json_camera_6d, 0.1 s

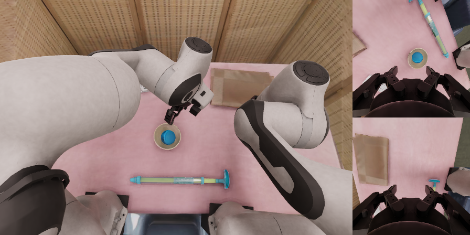R 259 27 695, -2 36 93, -1 93 -36, 85. L 4 -10 755, -15 51 85, -59 64 -49, 85. Camera 878, 2 -36 -93
{"right": {"position": [0.259, 0.027, 0.695], "rotation": [1.000, 0.014, 0.014, -0.008, 0.934, -0.358], "gripper": 0.085}, "left": {"position": [0.004, -0.010, 0.755], "rotation": [0.793, 0.576, -0.199, -0.589, 0.643, -0.489], "gripper": 0.085}}

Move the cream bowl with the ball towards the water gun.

{"right": {"position": [0.259, 0.027, 0.695], "rotation": [1.000, 0.013, 0.015, -0.007, 0.934, -0.358], "gripper": 0.085}, "left": {"position": [0.002, -0.010, 0.750], "rotation": [0.791, 0.578, -0.204, -0.594, 0.643, -0.483], "gripper": 0.085}}
